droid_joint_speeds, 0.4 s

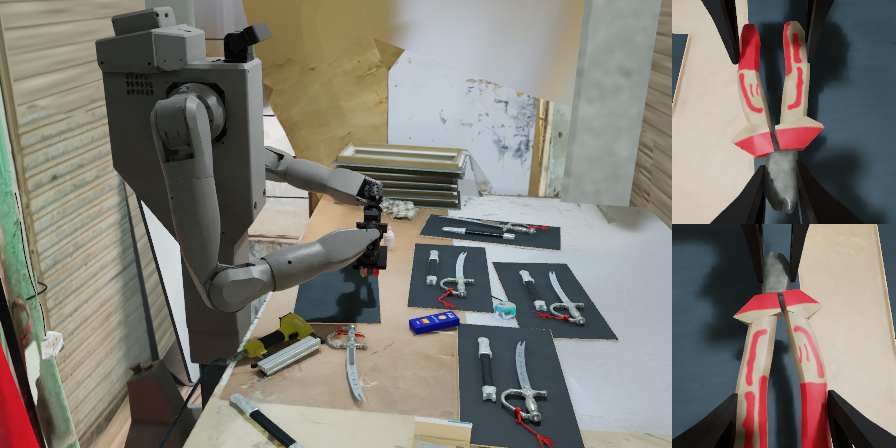R joints -10 -13 36 96 24 -30 67, 449 121 93, -2 71 -70, 100 1 -1, 54. L joints 1 48 -20 -100 3 11 70, 444 219 99, 0 -71 -71, -100 -1 2, 19. Camera 540 -1752 914, -10 93 -34, 99 11 0

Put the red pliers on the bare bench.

[0.00, 0.00, -0.01, 0.00, -0.01, 0.00, 0.00, 0.11, -0.02, 0.00, 0.00, 0.00, -0.01, -0.02, 0.00, 1.00]
